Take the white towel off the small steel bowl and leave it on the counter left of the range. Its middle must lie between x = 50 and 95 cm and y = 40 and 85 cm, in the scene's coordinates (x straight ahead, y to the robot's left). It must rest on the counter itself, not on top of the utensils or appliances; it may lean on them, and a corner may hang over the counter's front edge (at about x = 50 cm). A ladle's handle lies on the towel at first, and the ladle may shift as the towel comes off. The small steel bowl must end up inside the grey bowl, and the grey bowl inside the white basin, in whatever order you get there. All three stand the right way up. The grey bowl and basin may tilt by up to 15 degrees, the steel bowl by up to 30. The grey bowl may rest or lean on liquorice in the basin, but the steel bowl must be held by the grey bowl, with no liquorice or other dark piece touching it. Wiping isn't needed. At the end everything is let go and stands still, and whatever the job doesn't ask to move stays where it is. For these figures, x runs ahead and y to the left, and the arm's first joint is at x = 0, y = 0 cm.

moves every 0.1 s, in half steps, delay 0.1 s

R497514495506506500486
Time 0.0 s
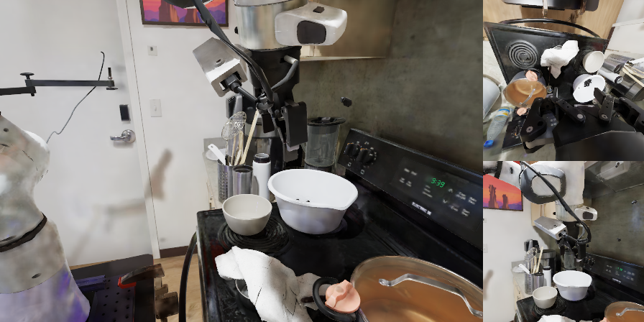C519 R517532358513594532470473592088e388458330

R494530490512510501486
R489564479525524500488
R485592469537534501500
R478624457548546500500
R471642451556552500500
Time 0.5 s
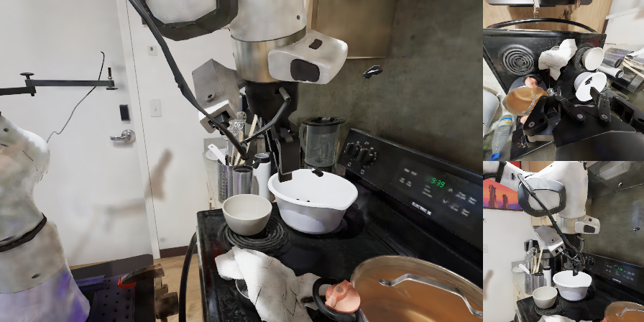C519 R516544354516589543485459590073e388459328

R468650448558554499500
R466652450560556499500
R471652453560556499500
R475654454558556501500
R483648454549552502500
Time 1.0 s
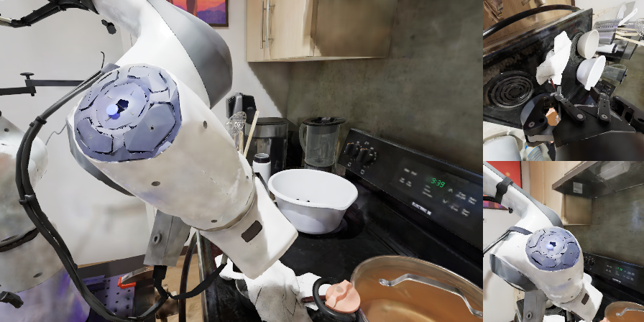C519 R510569345533568565512429569073e392460323

R487642453543548503500
R497624462530536504500
R507612465518526503500e792526727
R519606468501514502500e782550728
R524614471491506502500e760576700
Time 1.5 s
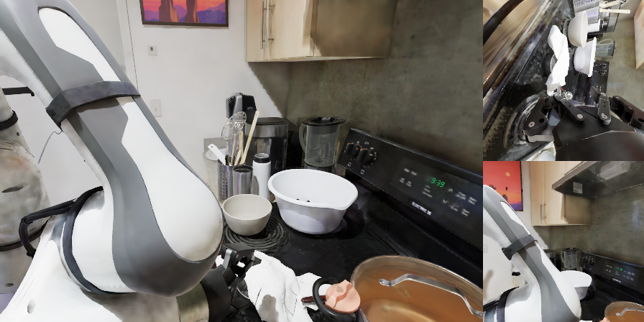C519 R507588342554543572527410534073e420461331

R511624474485500509500
R497618481487498511500
R502574486492498506500
R509534488
R516508488
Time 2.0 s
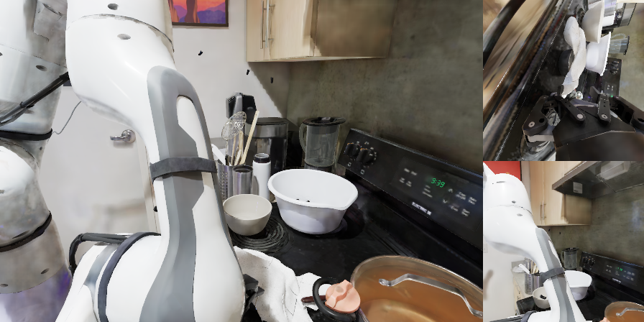C519 R507605340551551569532414540073e447469351

R517494490
R517492492502502494500
R514492495
R513492497
R513492497
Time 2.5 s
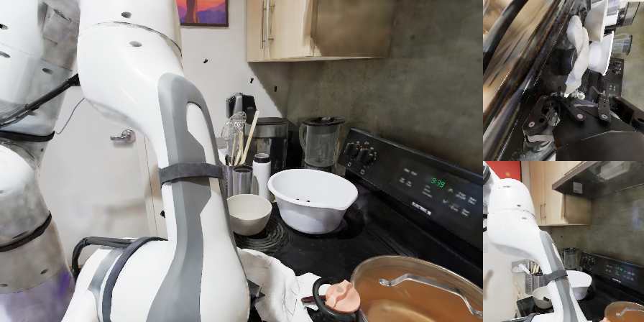C519 R507606339551551569532414540073e449470353

R513492497
R513492497
R511494497
R507496498
hold
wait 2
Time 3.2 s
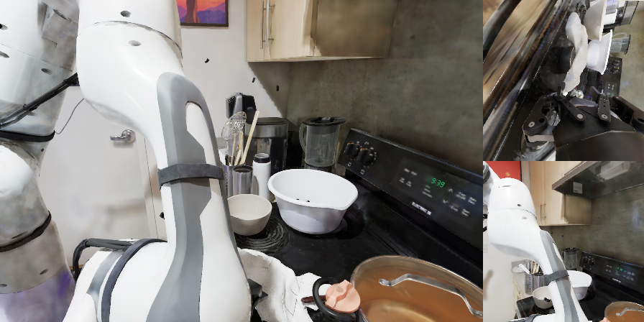C519 R509605339552550569530413540073e449471352

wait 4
R509510513
R518518525
R525528538
R529536541
R527540538
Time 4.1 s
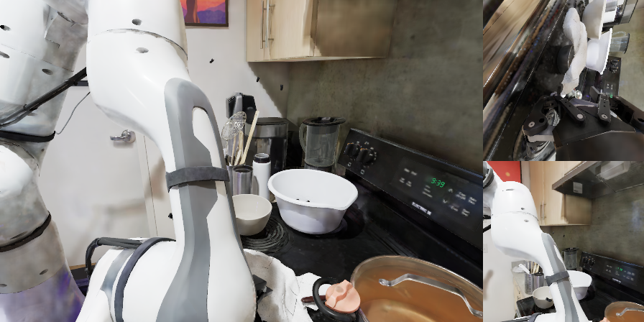C519 R512606343554548569529412538073e450472353

R526540534
R521536524
R516530519
R508524508
R503518503
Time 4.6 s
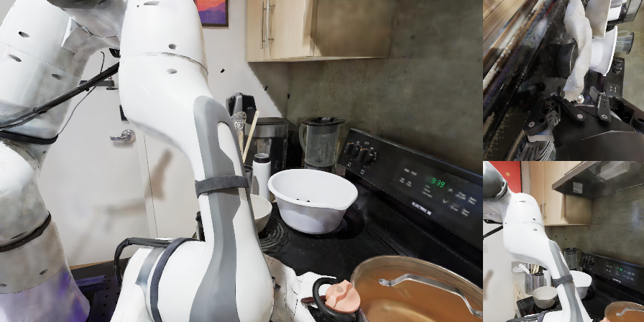C519 R516611349553548569529412538073e454475357

R501516498497500503493
R497516495497500503493
R497516495498500501487
R495518495498498501493
R495518495498498501486
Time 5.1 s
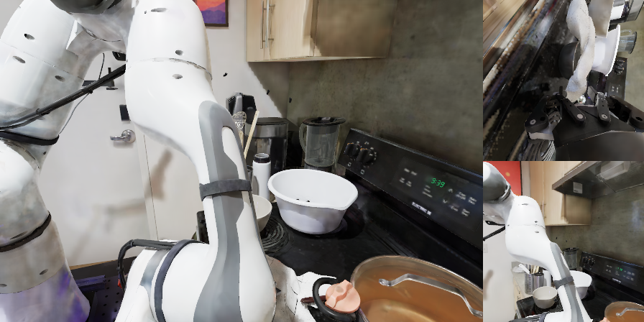C519 R516613349553549569530413539062e456476358

R496516493499498502492
R497514495499500502460
R497512497498500501460
R499510498498498501460
R498510499498498501460
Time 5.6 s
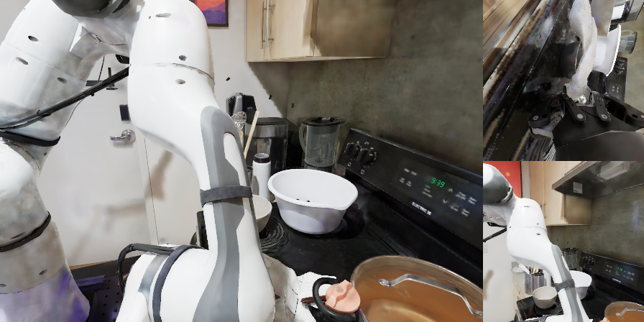C519 R516614348553549569530413539048e457478358

R498510499497498503460
R498510499497498503460
R498510499
R496510499
R496510499
R496510499
R498492499
R498474501
R499444504
R500414506
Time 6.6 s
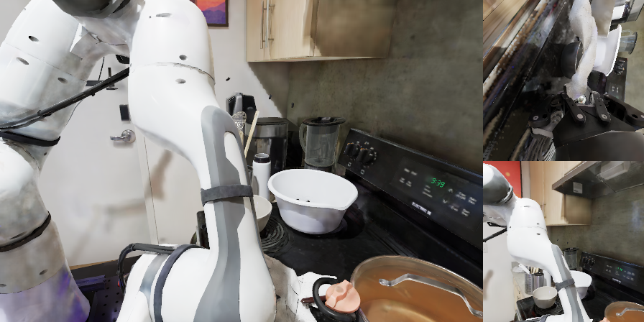C519 R516613348553549569529413540048e455476358

R499388512
R497372520e329388396
R490350532508504502490e269386322
R485330542511506499490
R487300550514506495490e192454230
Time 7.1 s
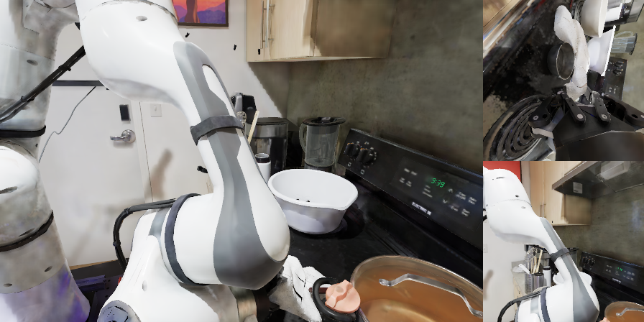C519 R518600348549556567533417546048e438465350

R499264560518504488490e183490248
R512240573522504481490e198518287
R518228581524504477490
R514246566523504475490
R499288543518506478490
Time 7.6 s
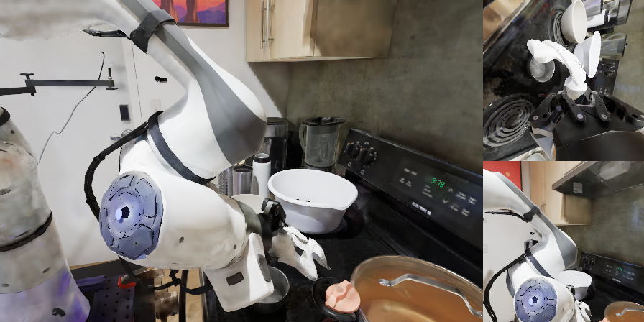C519 R521568358548556567534417545047e401459324

R480364522511504488490
R473422516507504498490
R474468512
R479492509
R482502506
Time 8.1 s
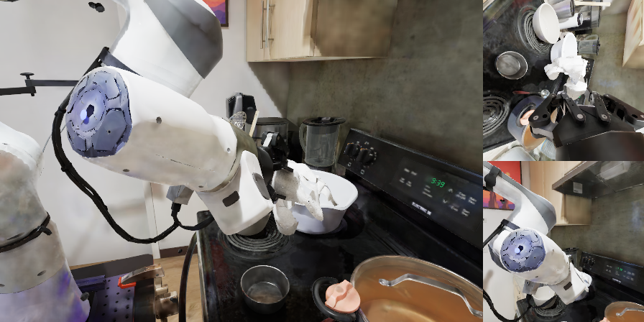C519 R520549360553549569529413540047e382463317

R484504504
R487502503
R487502501
R487502501
R487502501
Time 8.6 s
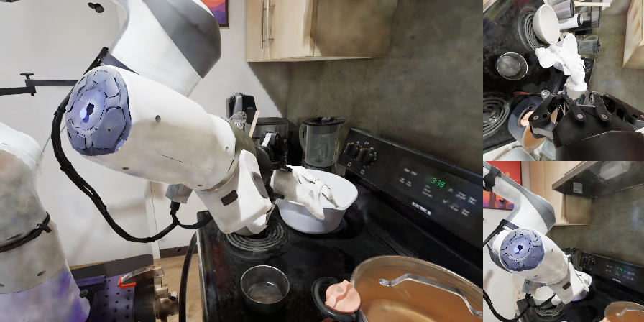C519 R520549360553549569529413540047e382463317

R487502501
R487502501
R487500503
R491498504
R493496502
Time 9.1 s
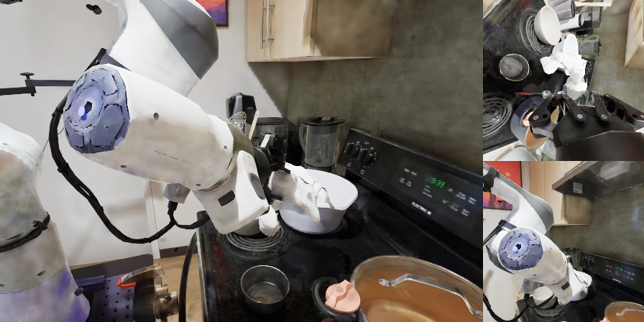C519 R519550360553550569531414540047e381464317

R496498501
R498498501
hold
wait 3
R494494517495500503490
R488486532490500508490
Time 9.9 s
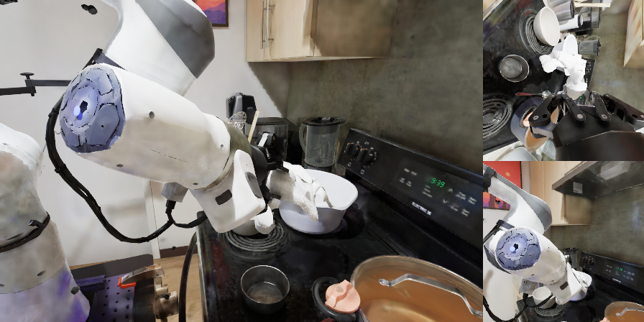C519 R518549361553550569531414540047e379464317

R476470568477500517490
R467456597467502524490
R453444626458504533490
R445442641454506535490
R435448646458508535490
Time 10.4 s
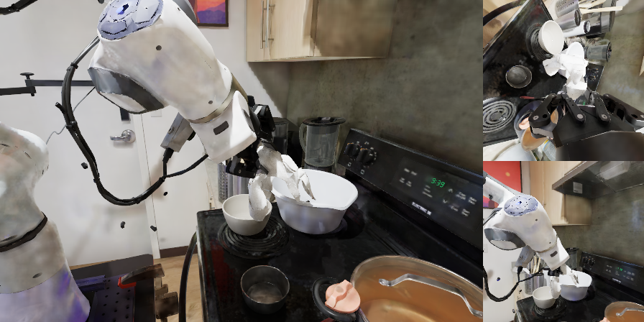C519 R513542377545568558541427555047e373464326

R428454649464506534490
R419466646474506528490
R412474647479504526490
R405486645487502519490
R400492646492502516490
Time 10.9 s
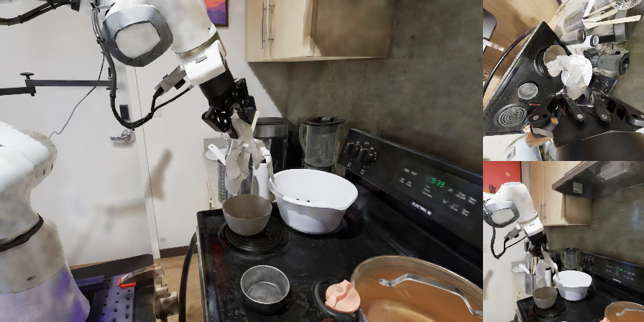C519 R498534406536585539553447566047e364466339

R394496646495500513490
R387500650497498510490
R383502656502498509490
R380504659504498509490
R384508662506498508490
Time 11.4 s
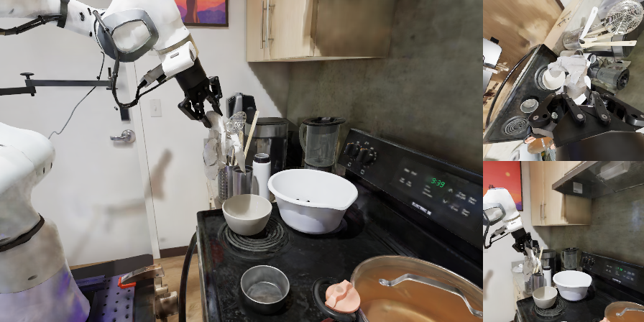C519 R477534435535587534556452567047e358469343

R386510667509498506490
R389516672511498507490
R390522676513498507490
R394528677513498507490
R398530678513498507490
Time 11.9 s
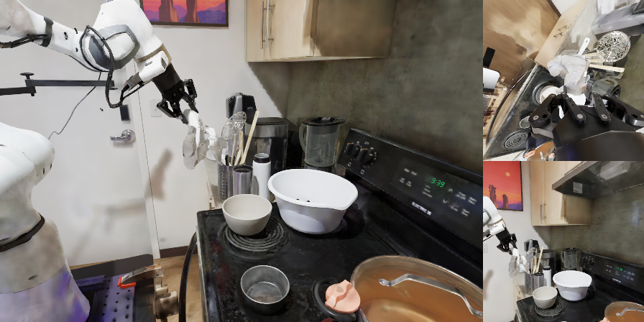C519 R456538462539585535554448566047e356471349

R402532679514498508490
R403532682515498506490
R407532683515498506490
R411530685515498504490e523516609
R420530690518500501490
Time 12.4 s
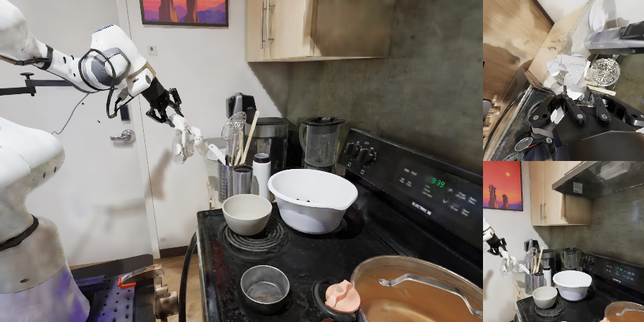C519 R440547488542581539553442562047e355474362

R429528692519502497490
R447530695522504493490
R463532697524506488490
R481534691525508482490
R489534685526510480490
